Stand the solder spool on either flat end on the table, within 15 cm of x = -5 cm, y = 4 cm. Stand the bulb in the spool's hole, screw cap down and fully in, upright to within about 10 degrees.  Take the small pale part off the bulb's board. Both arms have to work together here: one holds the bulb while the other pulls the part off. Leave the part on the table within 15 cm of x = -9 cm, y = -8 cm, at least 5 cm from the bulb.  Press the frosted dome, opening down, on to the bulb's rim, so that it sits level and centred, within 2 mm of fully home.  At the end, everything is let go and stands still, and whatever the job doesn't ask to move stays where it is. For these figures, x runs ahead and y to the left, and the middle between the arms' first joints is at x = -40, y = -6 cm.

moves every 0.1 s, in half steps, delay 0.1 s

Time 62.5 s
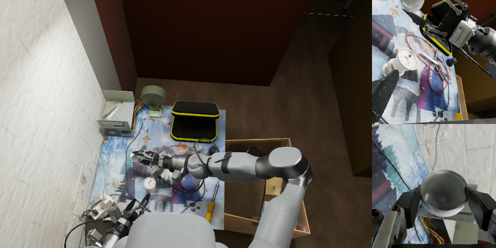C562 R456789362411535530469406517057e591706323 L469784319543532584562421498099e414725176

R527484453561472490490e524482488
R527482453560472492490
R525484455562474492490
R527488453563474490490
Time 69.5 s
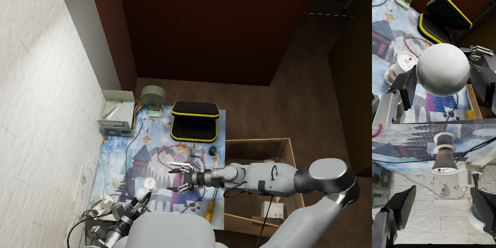C562 R491795339414551508492502400070e612690308 L471787322545533583572432487057e415730179

L516532536521522541490e496560535
L515534540521522541490e496562539
L507536543519520543490e497560541
L503536544519520543490e497556543
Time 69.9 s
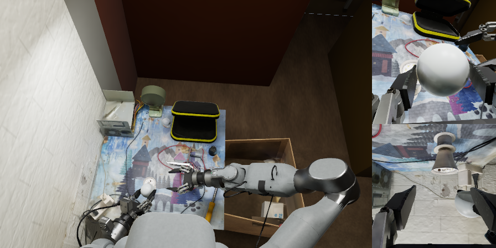C562 R491795339414551508492502400070e612690308 L472795329548535580586461466057e414742186

L499532545519518541490e497552543
L495530543514514536490e497544541
L496524539511510531490e498536535
L495516531510508523490e498528527
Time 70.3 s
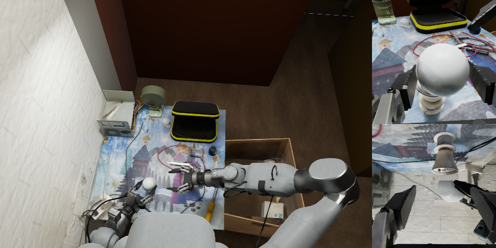C562 R491795339414551508492502400070e612690308 L471802337546540579588491453057e414751193

L499510518506506513490e499516516
L499504508503502506490e497506509
hold
hold
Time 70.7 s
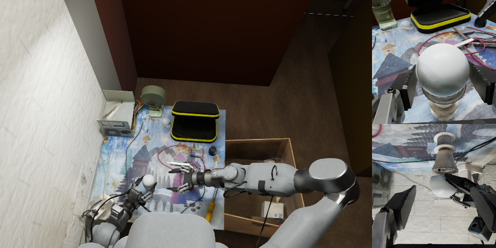C562 R491795339414551508492502400070e612690308 L470804340545541579587500451057e414754196

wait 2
L500504500
L500506498
L500508498
L500510498
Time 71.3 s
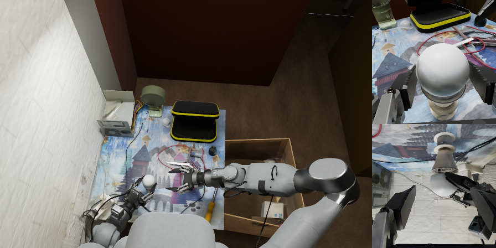C562 R491795339414551508492502400070e612690308 L470804340545541579587500450057e414754196

L500512500
L500512500
L500514500
L498518498
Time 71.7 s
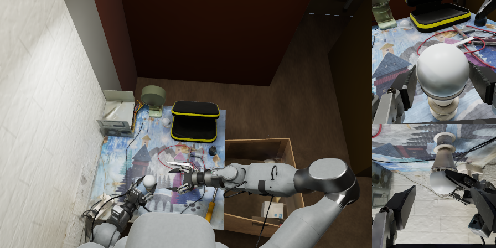C562 R491795339414551508492502400070e612690308 L471805340545540580587501450057e414755197

L497520496e491500506
L497522496e490498504
L499518496
L499520496
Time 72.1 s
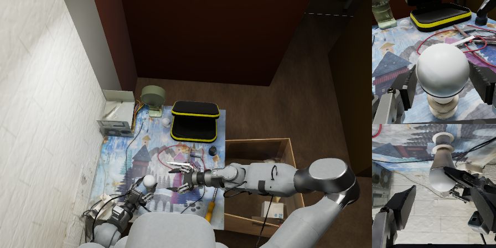C562 R491795339414551508492502400070e612690308 L471807341545539580587501450057e413755197

L497518494
L497518494
L497510492
L497502492
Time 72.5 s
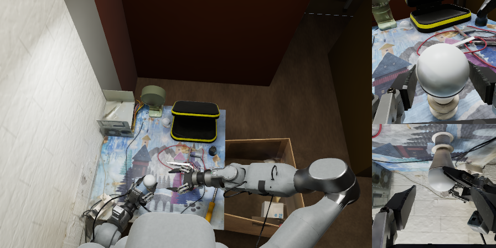C562 R491795339414551508492502400070e612690308 L471807341545539580587501450057e413755198

L497502494
L497498496
L497492496
L497492496
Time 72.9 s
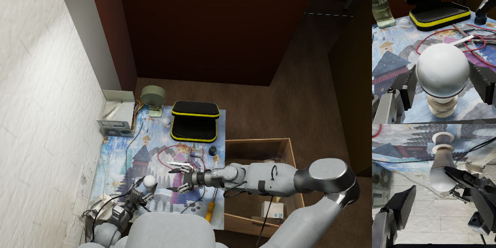C562 R491795339414551508492502400070e612690308 L471806340545541579587500450057e412755197

L498494498
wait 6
L498504500
L498508500
L500510500
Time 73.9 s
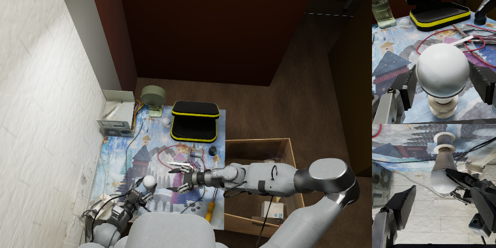C562 R491795339414551508492502400070e612690308 L470806340545541579587500450057e412754197

L500510502
L502506502500500500522
L502506500500500500522
L502504500500500500517
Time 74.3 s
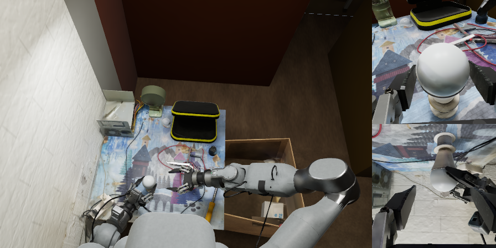C562 R491795339414551508492502400070e612690308 L470807340545541579587501451066e412754197

L502502500500500500505
hold
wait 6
L494488487e505488483
L476462455e522456446
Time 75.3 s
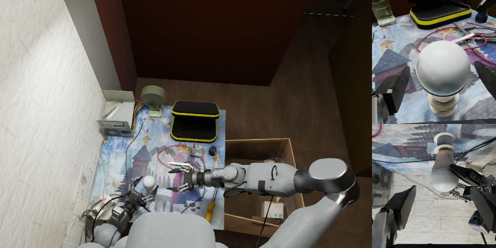C562 R491795339414551508492502400070e612690308 L470807340545541579587501451077e413753196

L460442432e533428420
L462450441e529432432
L479476473e513466469
L493494493
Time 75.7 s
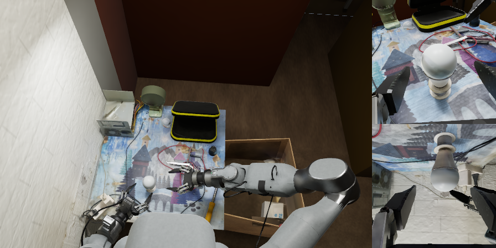C562 R491795339414551508492502400070e612690308 L465799330545541579587500450077e418744185

hold
hold
hold
hold
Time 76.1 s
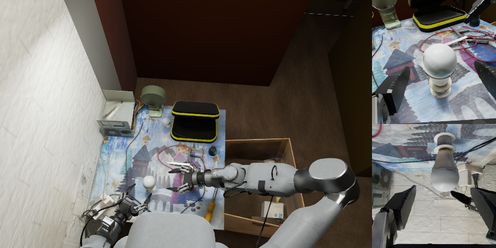C562 R491795339414551508492502400070e612690308 L465798329545541579587501451077e418743184

hold
hold
hold
hold
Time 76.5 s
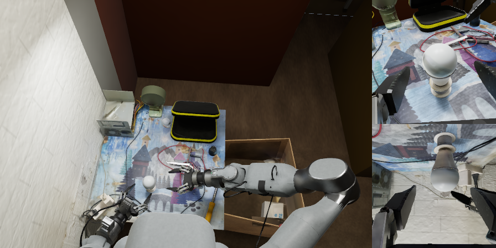C562 R491795339414551508492502400070e612690308 L464798329545541579587501451077e418743184

hold
hold
hold
hold
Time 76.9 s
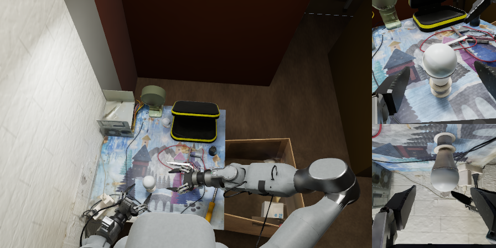C562 R491795339414551508492502400070e612690308 L464798329545541579587501451077e418743184

done
